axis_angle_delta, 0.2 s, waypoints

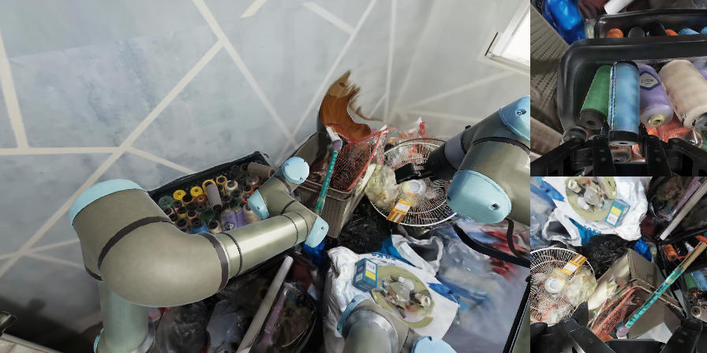R 370 -364 402, 45 1 -89, 0 100 1, 88. L 597 -18 126, 47 17 -87, -34 94 1, 34. Camera -50 47 905, 69 -4 -72, -10 -99 -3

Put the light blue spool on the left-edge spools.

left position: 0.0 0.1 0.0; rotation: -0.12 -0.91 -0.40 0.4; gripper: 0.0
